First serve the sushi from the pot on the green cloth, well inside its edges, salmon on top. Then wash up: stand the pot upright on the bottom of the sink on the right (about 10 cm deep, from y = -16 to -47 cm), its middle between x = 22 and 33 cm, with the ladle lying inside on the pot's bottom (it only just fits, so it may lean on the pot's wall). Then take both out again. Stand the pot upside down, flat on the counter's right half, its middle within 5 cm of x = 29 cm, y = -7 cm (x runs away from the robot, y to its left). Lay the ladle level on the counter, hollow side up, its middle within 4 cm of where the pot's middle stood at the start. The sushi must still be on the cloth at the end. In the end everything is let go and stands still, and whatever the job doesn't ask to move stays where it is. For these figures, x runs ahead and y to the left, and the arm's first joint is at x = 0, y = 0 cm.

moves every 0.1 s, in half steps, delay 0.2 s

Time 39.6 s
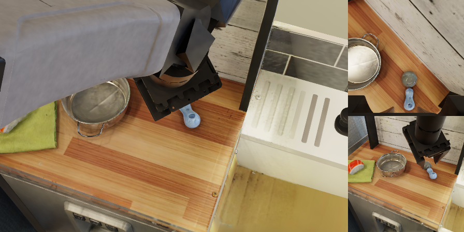C560 R501635332491588547589486544039

R508490503
R502496502
hold
hold
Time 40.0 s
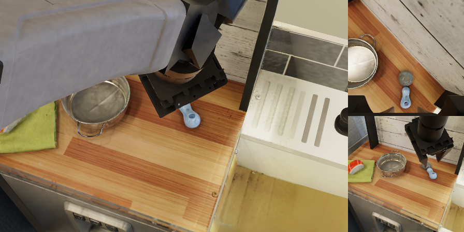C560 R503633333492588548589485543039

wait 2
R503520506
R503536510500504500500
R504546515
R506546519
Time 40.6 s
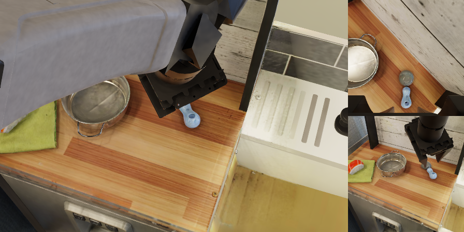C560 R503634333491588547589486544039

R504542517503504496500
R502538512503506496500
R501536510503506496500
R499534510503504496500
